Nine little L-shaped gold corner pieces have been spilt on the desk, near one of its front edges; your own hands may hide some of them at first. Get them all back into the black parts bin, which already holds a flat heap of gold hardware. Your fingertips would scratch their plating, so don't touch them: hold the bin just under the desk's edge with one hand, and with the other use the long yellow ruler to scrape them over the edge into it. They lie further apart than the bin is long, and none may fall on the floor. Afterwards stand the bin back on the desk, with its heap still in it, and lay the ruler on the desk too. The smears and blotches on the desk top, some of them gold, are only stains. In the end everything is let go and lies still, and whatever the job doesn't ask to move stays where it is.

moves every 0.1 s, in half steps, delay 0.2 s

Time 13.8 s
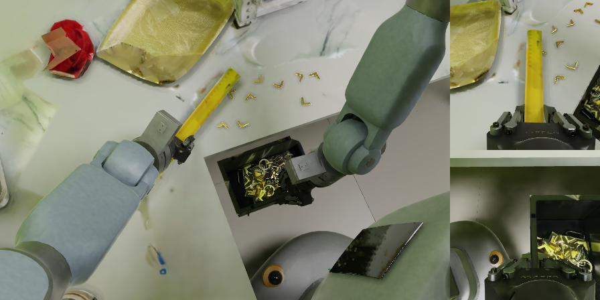C572 R525765303463592489466498594010e584630368 L478736338526582551577513438031e445606240

R483494523 L498498547503512503490
R488496516 L503496537503512503490
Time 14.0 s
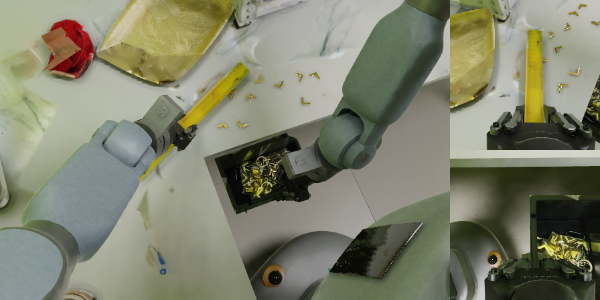C572 R524765306463592488466498594010e584629369 L480736344530582548571514431031e447609245

R489496515e514498501 L508498533501514502490
R488496516e514498501 L507498536501512502490e505530512
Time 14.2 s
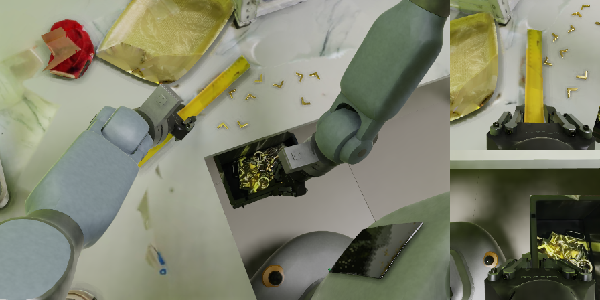C572 R522765308462592489466498594010e584628369 L479736349531582547568515428031e448612247

R488498513 L502496530501508502490e498534501
R492498507 L503496524503506500490
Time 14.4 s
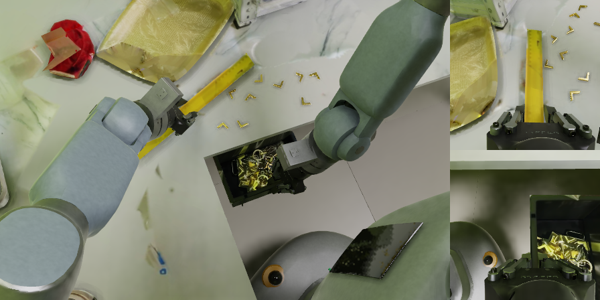C572 R521764310463592489466498594010e585628369 L480736352533583546565515425031e449613249

R494498508 L503496519503506500490
R492496507 L506496516502506499490
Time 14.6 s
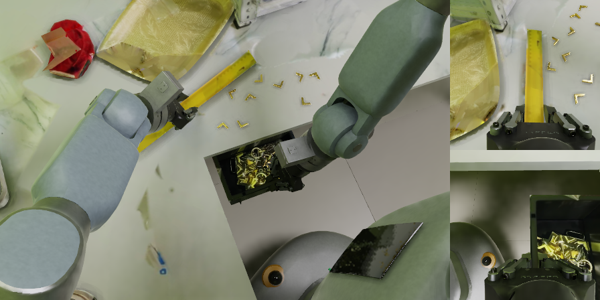C572 R521764311463592488466498594010e585627369 L480736354534583545563516424031e449616250

R492496507 L505496515500506500490e499522498
R492496507 L505496515501506502490e497524497
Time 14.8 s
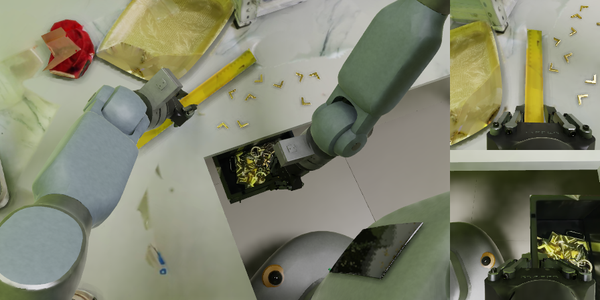C572 R521764311463592489466498594010e586627369 L480737355535582545562516423031e449618251

R492496507 L506496516
R494496505 L504498510501504502490
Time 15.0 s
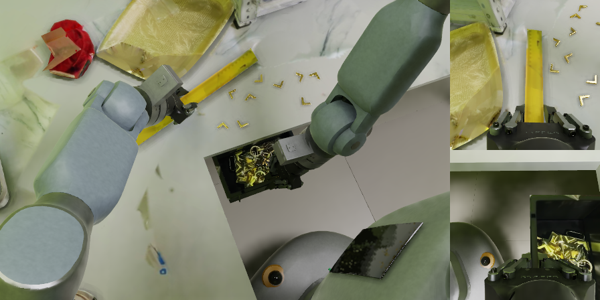C572 R520764312463592488466498594010e586627369 L481737357535583544560516422031e449619251

R494496502 L505496506
R496498501 L505496503e496510495
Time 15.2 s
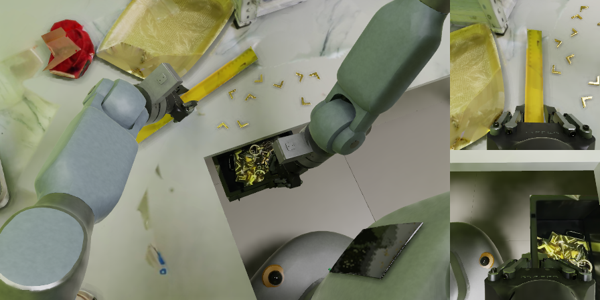C572 R520764313463592489466498594010e586627369 L481737358535583544560516421031e449621251

R496498501 L504496502e496510495
R497498500 L504496502
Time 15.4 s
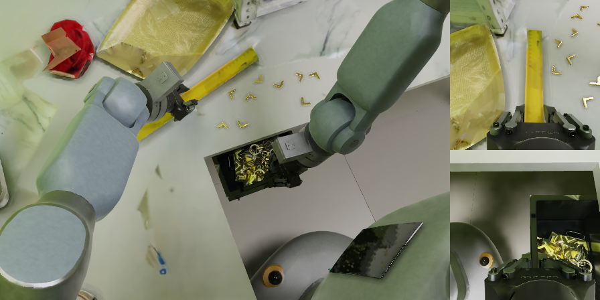C572 R520764313462592489466498594010e586627369 L481737358535583544559517421031e449621251

R496496498 L501496502
R496498498 L503496503
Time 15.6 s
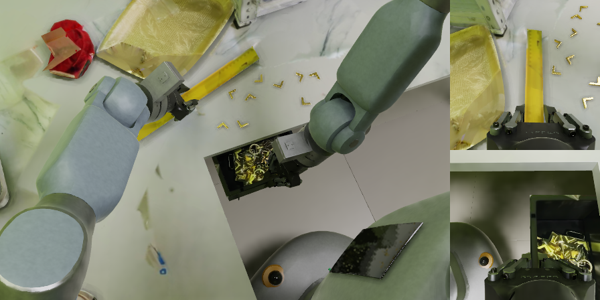C572 R520764313462592489466498594010e586627369 L481737358535583544559517421031e449622251

hold
hold
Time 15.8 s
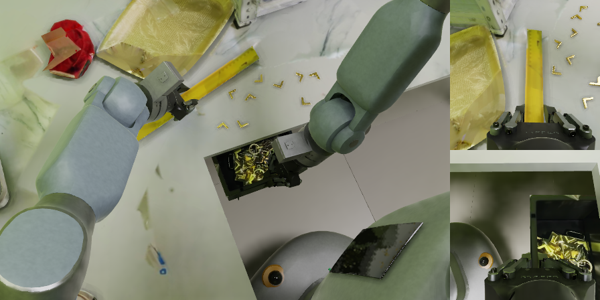C572 R519764313462592489466498594010e586627369 L481737358535583544559517421031e449622251

hold
hold
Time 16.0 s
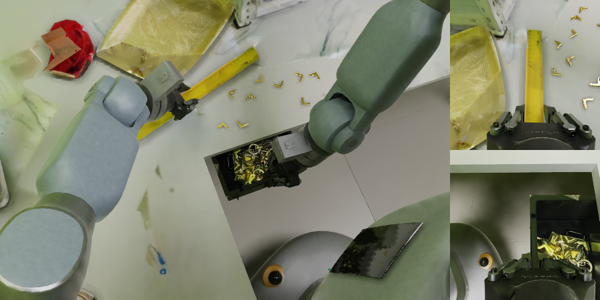C572 R519764313462592489466498594010e586627369 L481736359535583544558517421031e449622251

hold
L499510498500508500490
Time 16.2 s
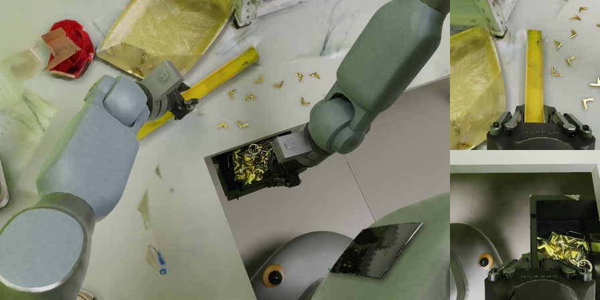C572 R519764313462592489466498594010e586627369 L481736359535583544558517421031e449622251

L497516500500512500490
L493514501500508500490
L494512502500504500490
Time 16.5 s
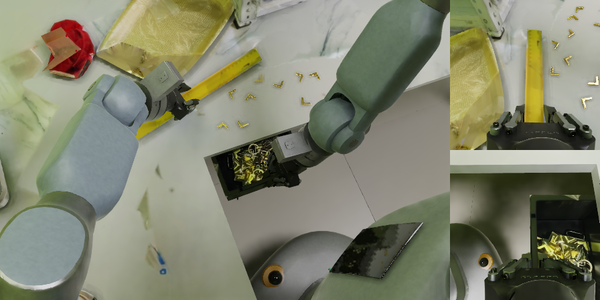C572 R519764313462592489466497594010e586627369 L482737358537582542555517418031e450623251

L496512501500504500490e500526497
L500514500498504501490e499528496
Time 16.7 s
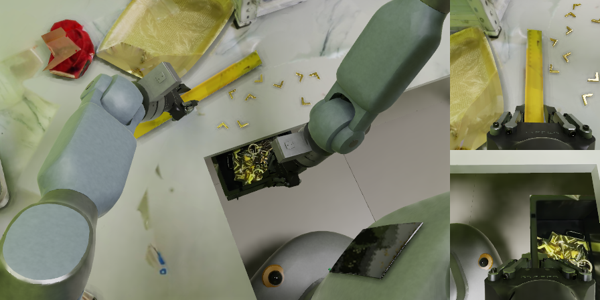C572 R519764313462592489466497594010e586627369 L481738359538582542553517417031e450624252

L498508501
L497508503
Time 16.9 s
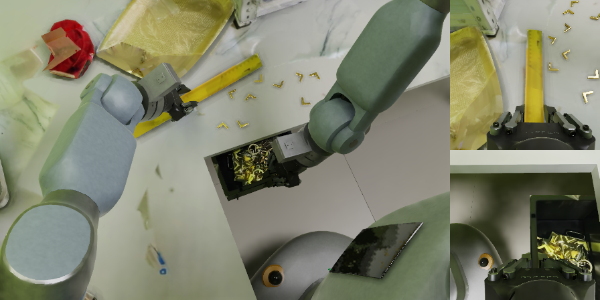C572 R519764313462592489466497594010e586627369 L481740359539583540551517416031e450626252

L498510501
L500510500
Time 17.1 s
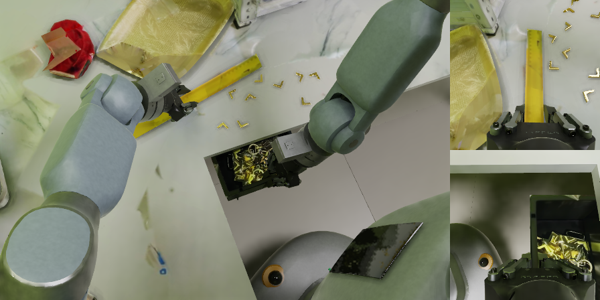C572 R519764313462592489466498594010e586627369 L481741359539583540552517416031e450628252

L502506499
L500504497
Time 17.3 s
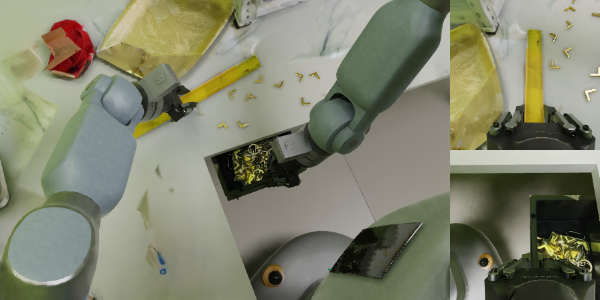C572 R519764313462592489466498594010e586627369 L481741359539583540552517416031e450628252

L500504497
hold
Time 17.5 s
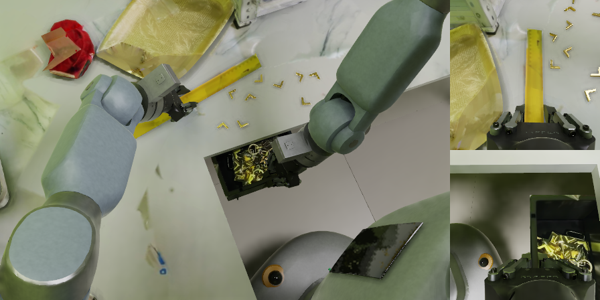C572 R519764313462592489466498594010e586627369 L481741359539583541552517416031e450629252

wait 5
L500500497
L500498497500502500490
L502496490498506501490
L504494486498508501490
L504496480498512501490
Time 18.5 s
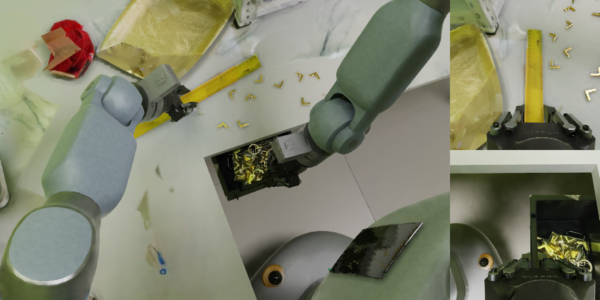C572 R519764313462592489466498594010e586627369 L481741359539583540551517416031e450628252

L505496475500514500490
L503496473500514500490e490506482
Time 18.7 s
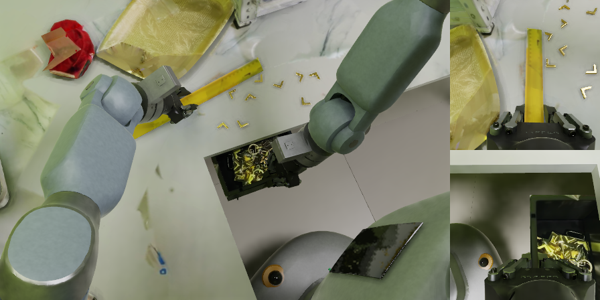C572 R519764313462592489466498594010e586627369 L481741357540583538548517414031e450628252

L503496473500512500490e489506481
L512496471499510498490
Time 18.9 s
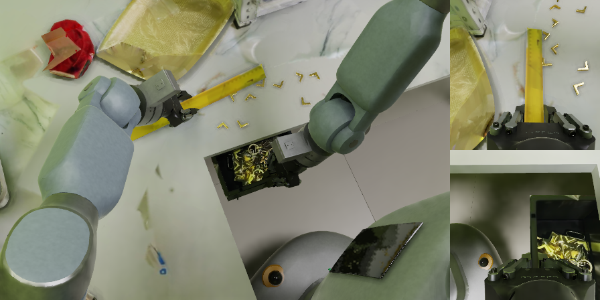C572 R519764313462592489466498594010e586627369 L481741354541584536543517411031e450627251

L514496464499510498490
L514496456500508500490
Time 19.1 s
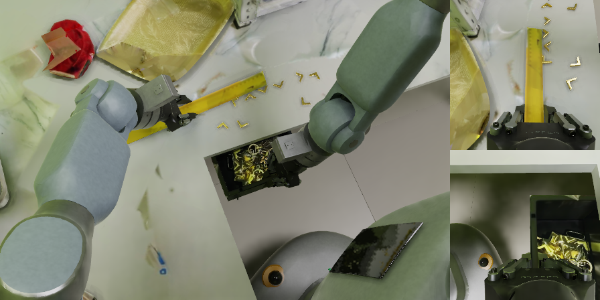C572 R519764313462592489466498594010e586627369 L482741352542584535540517410031e448628249

L513496451500506500490
L518496447499506498490
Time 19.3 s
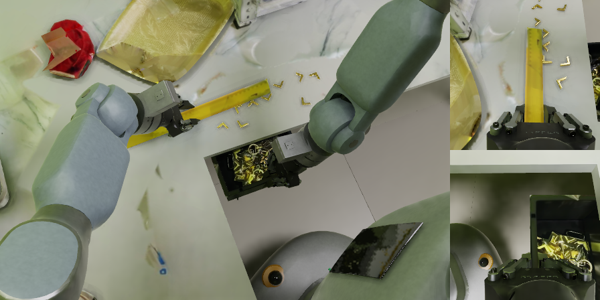C572 R519764313462592489466498594010e586627369 L483741348543584533537517409031e447627247

L518496447499506498490e480494462
L512496468e488500474
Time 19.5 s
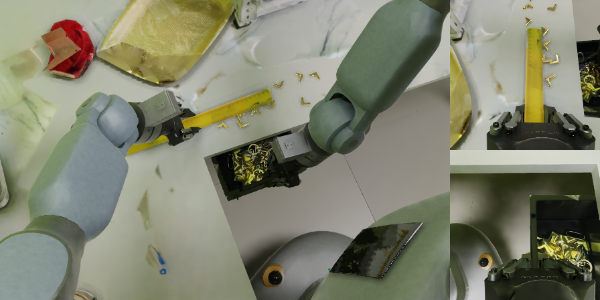C572 R519764313462592489466498594010e586627369 L484741343544584532535517408031e445626244

L515496474500504500490
L515496471
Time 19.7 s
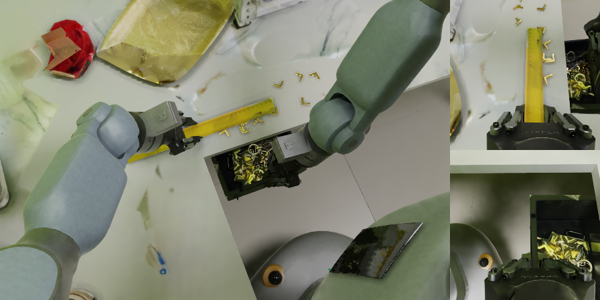C572 R519764313462592489466498594010e586627369 L485741338544584531534517407031e444625241

L512496468
L507496481
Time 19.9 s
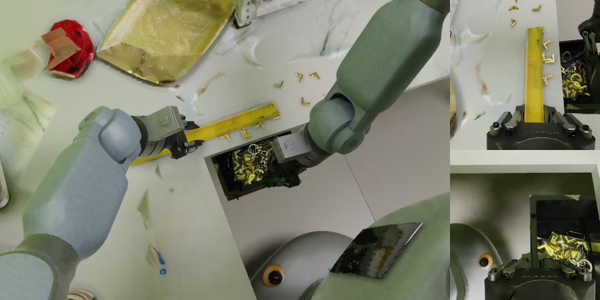C572 R519764313462592489466498594010e586627369 L486741336545584531532517407031e443625239

L507496483499504498490
L505496485
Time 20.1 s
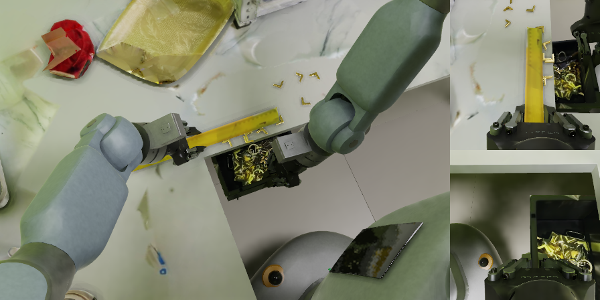C572 R519764313462592489466498594010e586627369 L487741333545584531532517407031e442624237

L504496486
L504496489
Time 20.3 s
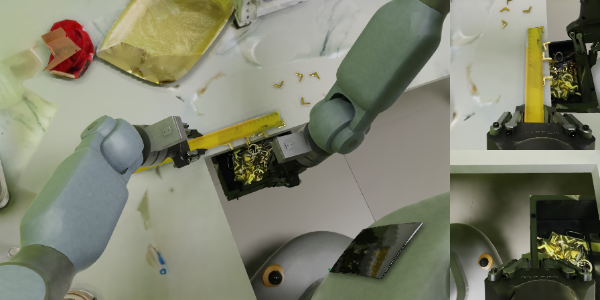C572 R519764313462592489466498594010e586627369 L487741332545584530531517406031e442624237

L504496489
L504496489
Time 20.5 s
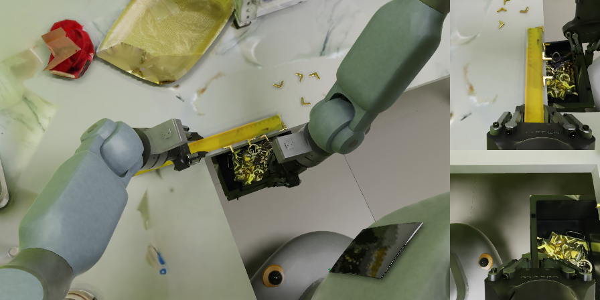C572 R519764313462592489466498594010e586627369 L488741330546584530531516406031e441623236

L504496489500502500490
L503496492
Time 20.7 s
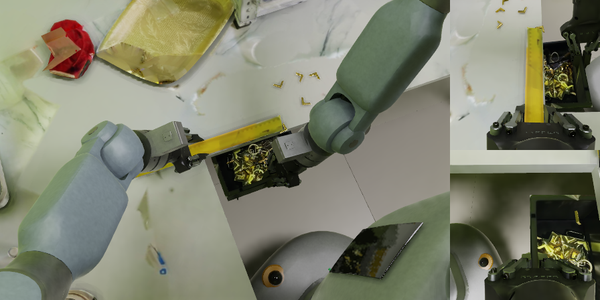C572 R519764313462592489466498594010e586627369 L488741329546584530531516406031e441623235

L502496496
L500496500
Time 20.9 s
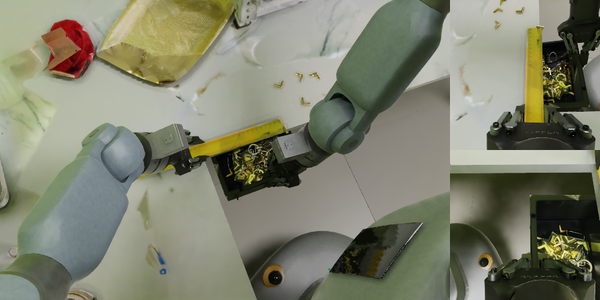C572 R519764313462592489466498594010e586627369 L488741328546584529530516406031e441623234

L498496501
L498496501
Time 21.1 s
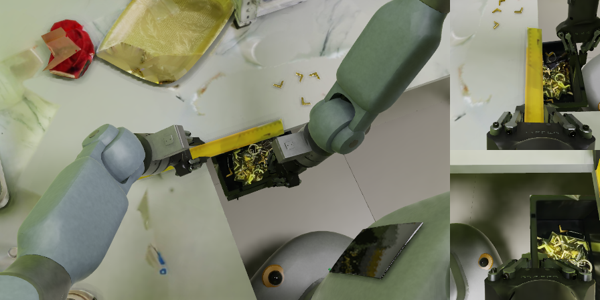C572 R519764313462592489466498594010e586627369 L488741328546584529530516406031e441623234

L498496501
L498496501
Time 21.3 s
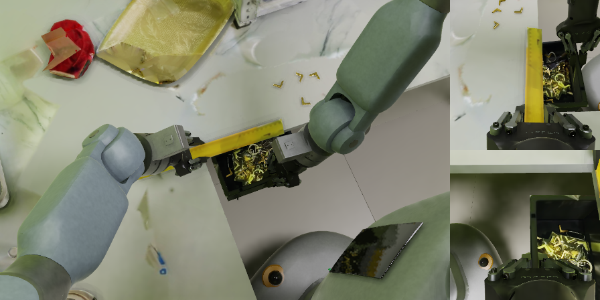C572 R519764313462592489466498594010e586627369 L488741328546584529530516406031e441623234

L500496503
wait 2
R508500503 L505486509
R518500506 L510476518
R537500513 L523472538501498502490
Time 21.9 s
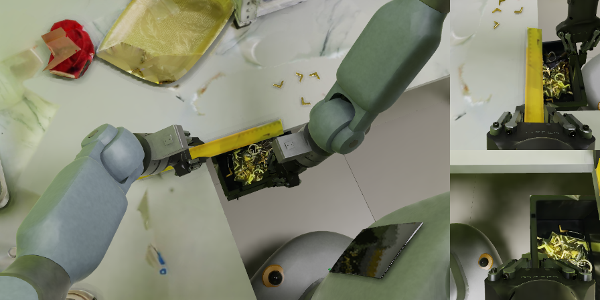C572 R519764313462592489466497594010e586627369 L488741328546584529530516406031e441622234

R548498516 L534476555501494502490
R536498514 L527482543
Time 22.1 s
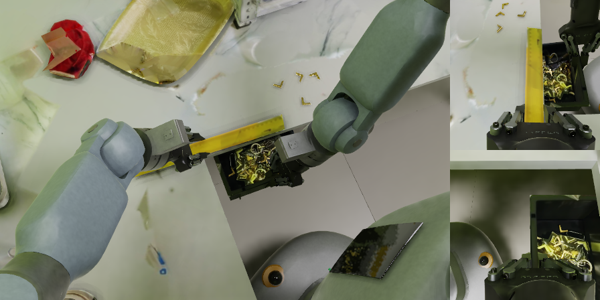C572 R522764313462592489466497594010e588626369 L489738330545584529530516406031e441621235

R533500511e543496500 L522494544500494500490
R536498514e551496498 L524502556500490500490
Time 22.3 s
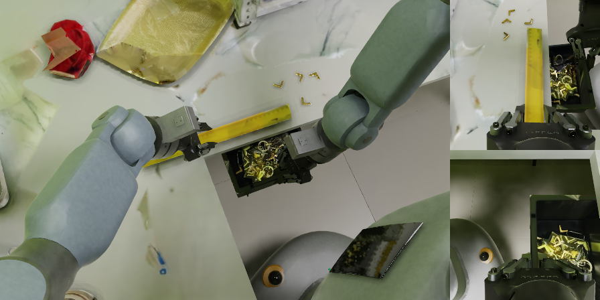C572 R526764315462592489466497594010e592625369 L493736335545584530532517407031e443621239

R547502515 L539500564500490500490e520530538
R549500511 L534502561500488500490e520532535
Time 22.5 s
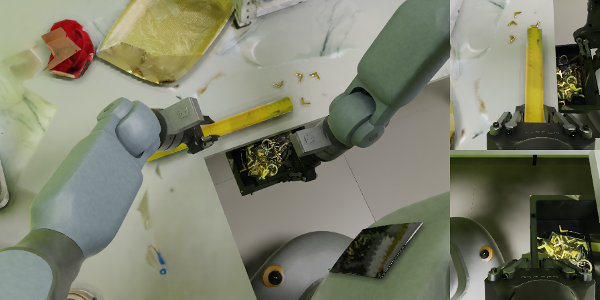C572 R529764316461592489466497594010e596625369 L495736339544584531534516408031e444622242

R544498514 L535502562500488500490
R543500516 L535502562501490502490
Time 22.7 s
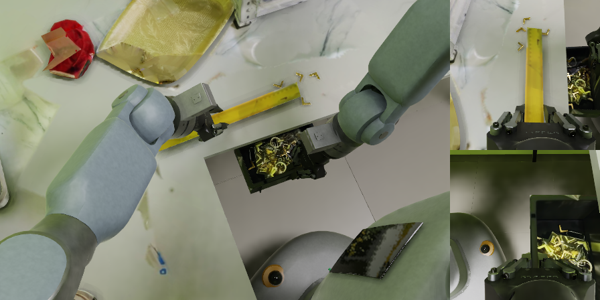C572 R534764318462592489466497594010e601624369 L499736346543584533538516409031e446625246

R544500514 L534502563501490502490
R543498516e557492490 L531504560500490500490
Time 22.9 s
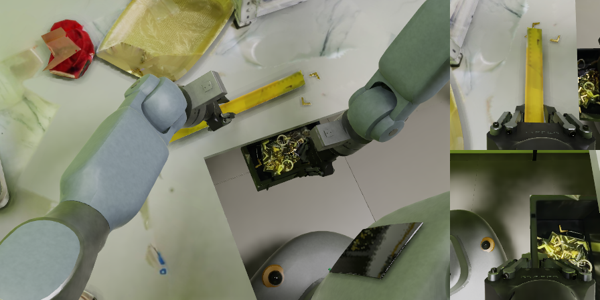C572 R538764319462592489466497594010e605623369 L503736352541584534541516410031e449627250

R540498513e558494487 L530502556500490500490
R526500509 L516502537500492500490e517524520
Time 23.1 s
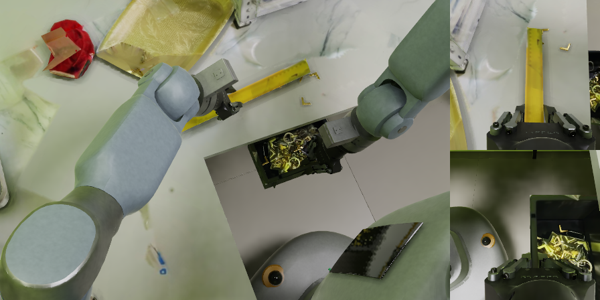C572 R542764320462592489466497594010e609622368 L507736358540584536544517412031e452628255

R525500507 L508506525e511526509
R530498511 L506512519500496500490
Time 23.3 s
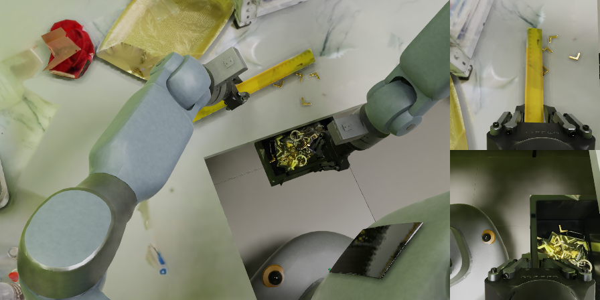C572 R546764322462592489466497594010e615621367 L510736363539584537546517413031e455630258

R533500511 L509512519
R525500510 L506510516500496500490
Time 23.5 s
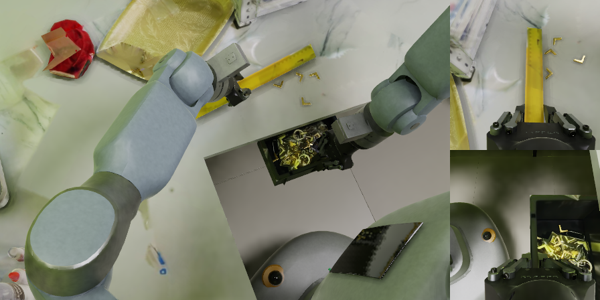C572 R548764322462592489466497594010e617621366 L511736365539584537547517414031e456633259

R514500507 L502506511
R507500505 L500510506
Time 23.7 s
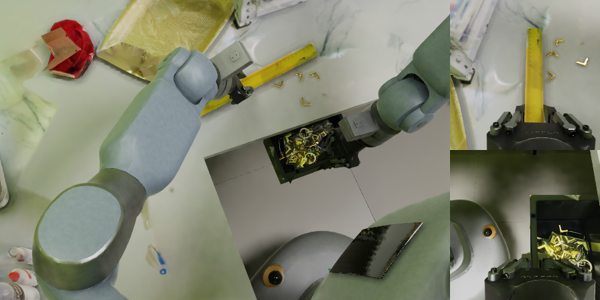C572 R552764323462592489466497594010e620620365 L512738366538584538548517414031e457634260

L500512503
L498514501
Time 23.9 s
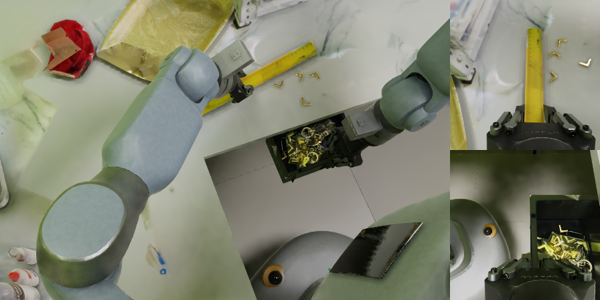C572 R553764324462592489466497594010e621620365 L512738367538584538549516414031e458635261

L498512501
L498514501
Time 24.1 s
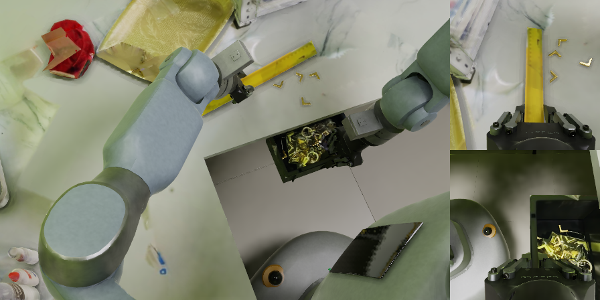C572 R553764324462592489466497594010e621619365 L512739367538584538549516414031e458635261

L498514501
L498512501
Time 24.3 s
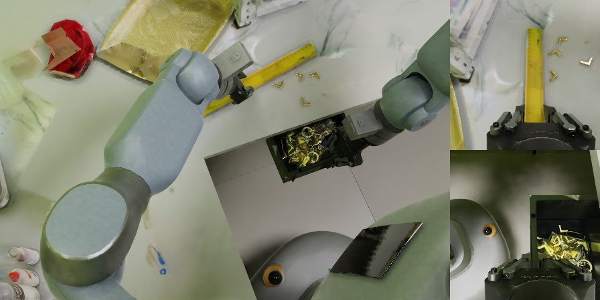C572 R553764324462592489466497594010e622619364 L512740367538584538549516414031e458636261

L498508501
L498504501
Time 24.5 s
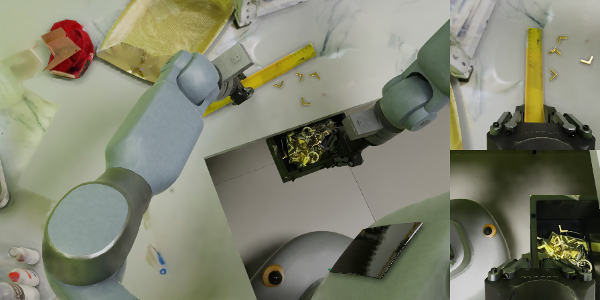C572 R553764324462592489466498594010e622619364 L512741367538584538549516414031e458636261

L498504501
L498504501
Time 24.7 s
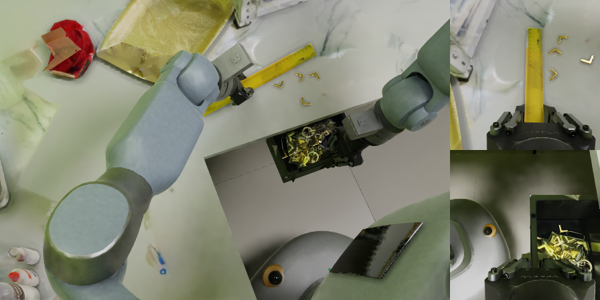C572 R553764324462592489466498594010e622619364 L512741367538584538549516414031e458637261

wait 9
L499500498
L499498498500500503490
L499498493500502503490
L502496487497506503490
L506496479498510501490
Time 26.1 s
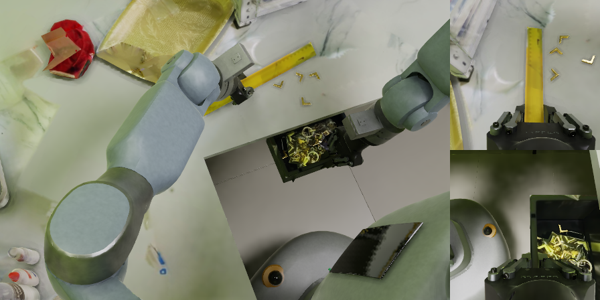C572 R553764324462592489466498594010e622619364 L512741368538584538549517415031e459637261

L507496475500512500490
L510496472500512500490
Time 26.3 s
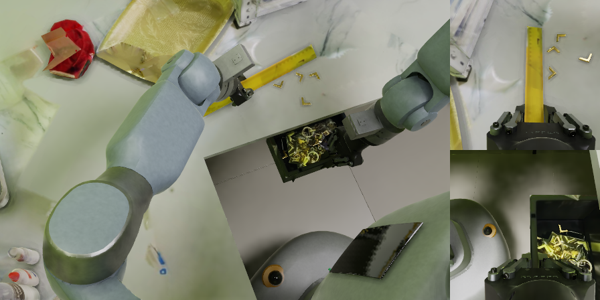C572 R553764324462592489466498594010e622619364 L512741366538585537547517413031e458636261

L509496474500512500490
L512496468499512498490
